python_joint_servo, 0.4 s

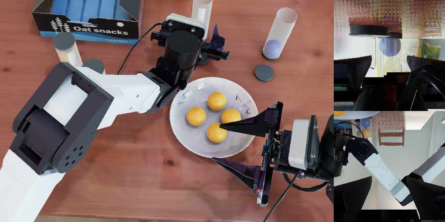R joints 14 78 19 41 -60 -17, 236 -81 149, 22 97 -14, -97 22 -1, 57. L joints -39 146 95 37 -19 -5, 559 -53 46, 92 -30 -25, 30 95 -1, 66. Camera -3 6 741, 44 1 -90, 4 -100 1
right.servo_j([0.244, 1.362, 0.332, 0.716, -1.041, -0.297])
right.gripper.move(0.057)
left.servo_j([-0.682, 2.542, 1.651, 0.641, -0.328, -0.094])
left.gripper.move(0.066)

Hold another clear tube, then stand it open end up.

right.servo_j([0.245, 1.361, 0.332, 0.716, -1.041, -0.296])
right.gripper.move(0.058)
left.servo_j([-0.725, 2.335, 1.363, 0.716, -0.385, -0.111])
left.gripper.move(0.070)
